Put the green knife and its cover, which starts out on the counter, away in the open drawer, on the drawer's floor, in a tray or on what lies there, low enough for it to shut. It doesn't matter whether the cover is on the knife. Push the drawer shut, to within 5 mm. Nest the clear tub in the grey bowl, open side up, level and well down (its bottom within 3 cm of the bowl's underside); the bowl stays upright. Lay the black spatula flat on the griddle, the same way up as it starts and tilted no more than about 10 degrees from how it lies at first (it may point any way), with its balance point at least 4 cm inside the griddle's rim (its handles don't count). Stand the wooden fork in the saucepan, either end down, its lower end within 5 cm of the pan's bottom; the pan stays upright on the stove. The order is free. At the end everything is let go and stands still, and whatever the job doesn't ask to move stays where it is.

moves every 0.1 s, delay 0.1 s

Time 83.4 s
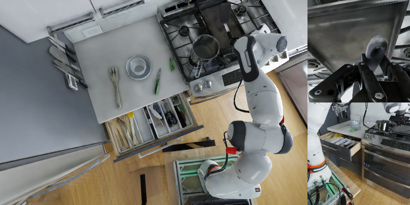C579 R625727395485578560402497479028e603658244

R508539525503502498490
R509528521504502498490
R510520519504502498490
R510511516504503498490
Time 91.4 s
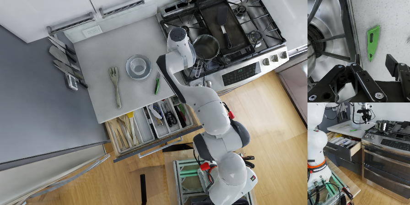C579 R532733363510598517403514481048e567662239

R500498497
R500498497
R500498497
R500498497
R500498497
R500498497
R499498497
R499498498
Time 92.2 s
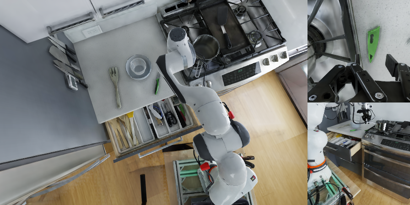C579 R532733363511598517403514481048e567662239

R500498498
hold
hold
hold
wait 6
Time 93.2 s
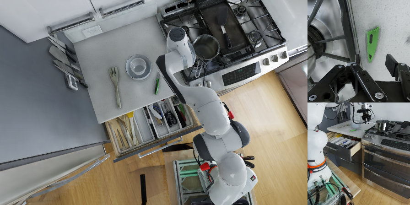C579 R532733362511598517403514481048e567661239

hold
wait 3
R501508500500500500492
R501515500500500500492
R500527501500500500494
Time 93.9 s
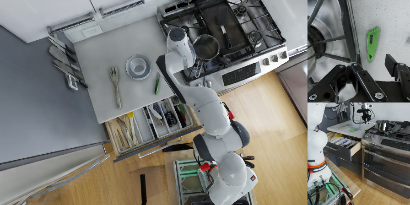C579 R533733362511598516403514481040e567661239

R499536503
R497542506
R496546508
R495543509
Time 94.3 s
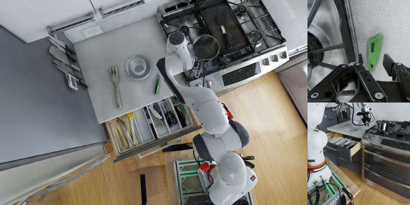C579 R534742361512598514403515481040e566662239

R495539509
R495531509
R494524509502499502500
R494515509502499502500
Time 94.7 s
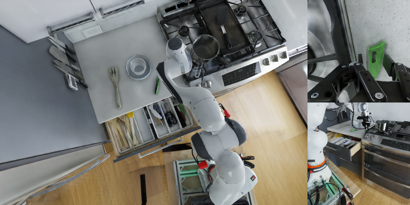C579 R534752361513598514403515481040e565664241

R494510509502499502500
R494507509502499502500
R495506509502499502500
R495506509502499502500
R495506509502499502500
R495506509502499502500
R495506509502499502500
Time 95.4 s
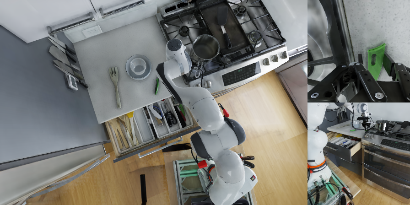C579 R534754361513598514403515481040e565665241

R495505508502499502500
R497504507
R499502505
R499501504
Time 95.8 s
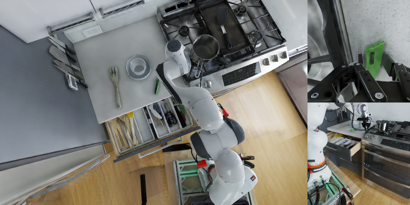C579 R532755362512598516403515480040e565666241

R499501503
R499501503
R499501503
R499501503
R499501503
R499501503
R499501503
R499501502
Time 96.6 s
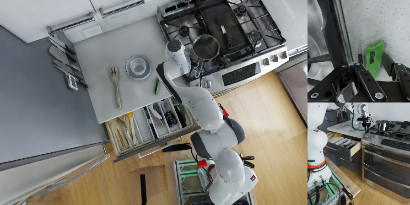C579 R532755363511598516403514480040e565666242

R499501502
R499501502
R499501502
R499501502
R499501501
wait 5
R500501501500500500460
R500501501500500500460
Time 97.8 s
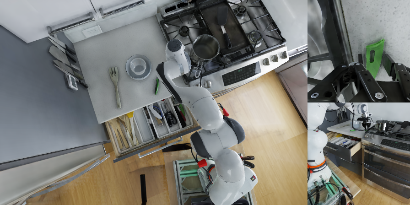C579 R532755363511598516403514480039e565666242

R500501500500500500463
R501502500500500500473
R501502500500500500474
R501501500500500500474
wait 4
R501495499
R501489499
R500477499
R500466498
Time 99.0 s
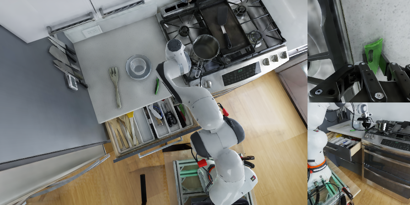C579 R532754364511598517403514480026e565666242

R499460492
R499458486
R499463482
R499469479497500499490
